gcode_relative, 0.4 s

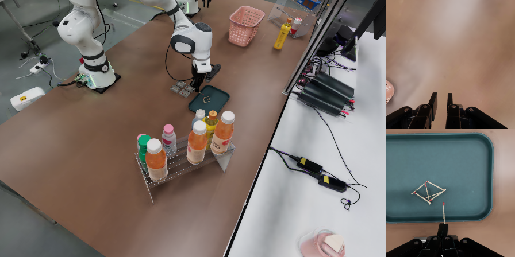R 535 -356 78, 0 0 -100, -5 -100 0, 1. L 320 124 292, 4 -7 -100, -80 -60 1, 18. Camera 888 -1139 884, -24 54 -81, 87 49 6

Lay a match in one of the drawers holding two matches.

T1 G91 G1 X-0.3 Y0.0 Z-0.2 A0.0 B0.0 C0.0 S0.0
T2 G91 G1 X0.0 Y0.0 Z0.0 A0.0 B0.0 C0.0 S17.8
